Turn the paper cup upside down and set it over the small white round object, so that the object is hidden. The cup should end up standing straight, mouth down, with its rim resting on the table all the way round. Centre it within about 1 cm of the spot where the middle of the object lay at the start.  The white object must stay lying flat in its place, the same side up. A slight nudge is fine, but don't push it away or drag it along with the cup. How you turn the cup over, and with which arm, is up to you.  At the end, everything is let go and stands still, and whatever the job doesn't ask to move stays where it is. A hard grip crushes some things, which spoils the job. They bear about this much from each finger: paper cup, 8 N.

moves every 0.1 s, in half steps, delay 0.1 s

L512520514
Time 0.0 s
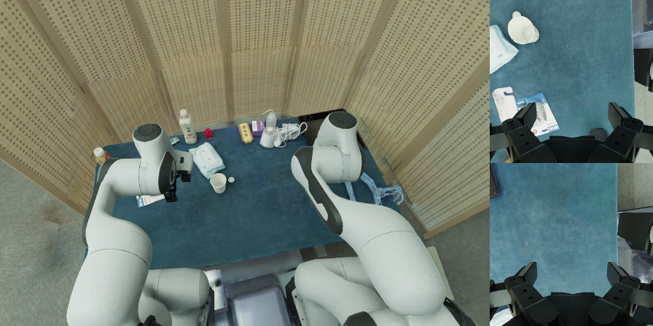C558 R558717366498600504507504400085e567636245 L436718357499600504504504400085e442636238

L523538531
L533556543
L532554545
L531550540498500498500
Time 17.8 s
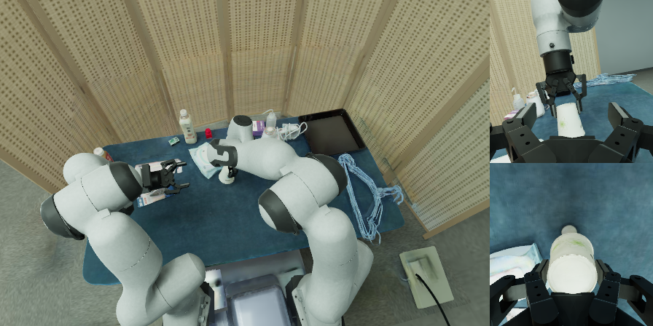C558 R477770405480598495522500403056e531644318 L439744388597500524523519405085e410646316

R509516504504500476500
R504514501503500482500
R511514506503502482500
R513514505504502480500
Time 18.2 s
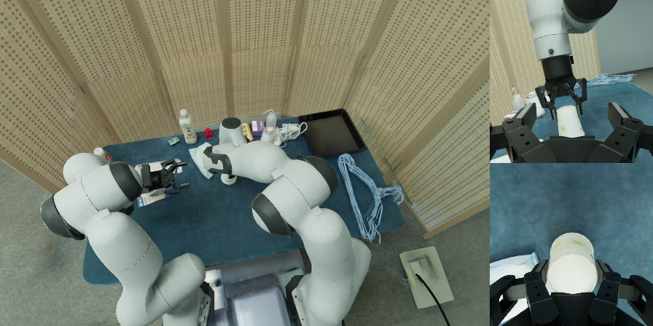C558 R478773405493600498522500403056e527646318 L439744388597500524523519405085e410646316

R507512503503500482500
R504506501501500492500
R509500504
R513500505
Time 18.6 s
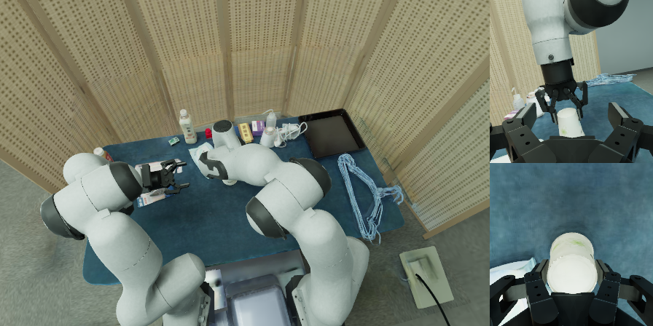C558 R478775405501600500522500402056e523648317 L439744388597500524523519405085e410646316

R506502499
R505502497
R506502499
R508502500
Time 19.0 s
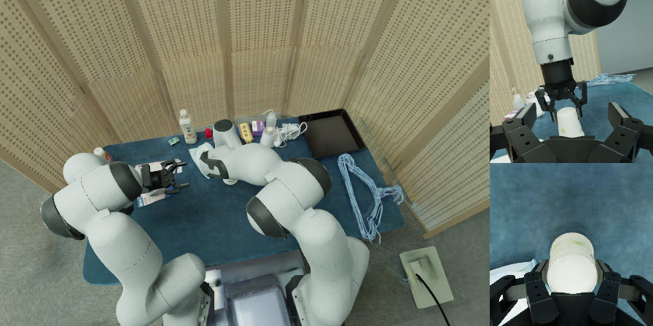C558 R479775406501600500522500402056e524648317 L439744388597500524523519405085e410646316

R508500501
R508500501
R508500501
R506502499
R506502499
R506502499
R504500501
R504500501
R504500501
R504500501
R504500501
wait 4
R502510500
R502520500
R500524502
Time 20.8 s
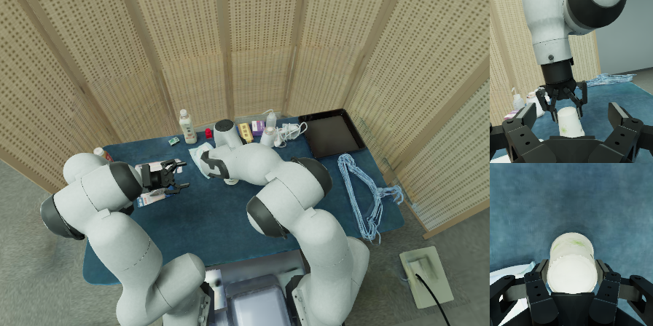C558 R480776406501600500522499402056e524648318 L439744388597500524523519405085e410646316

R496516501
R496510501
R498510502
R498518502
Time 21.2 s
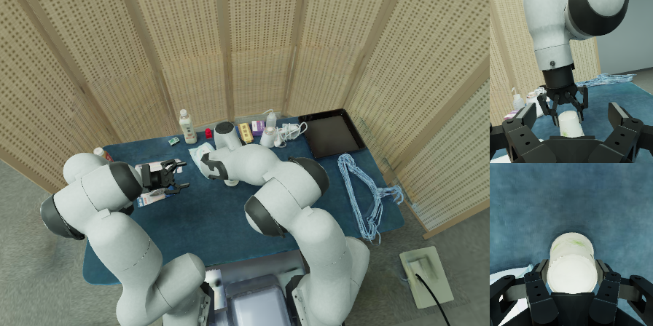C558 R480779405501600500522499402056e523650319 L439744388597500524523519405085e410646316

R498520502
R498514502
R497506504
hold
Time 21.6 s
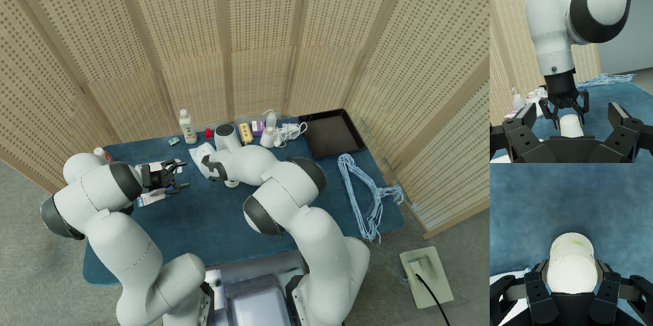C558 R480781405501600500522500402056e522651320 L439744388597500524523519405085e410646316

hold
hold
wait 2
R498500500500500500529
R500500500500500500529
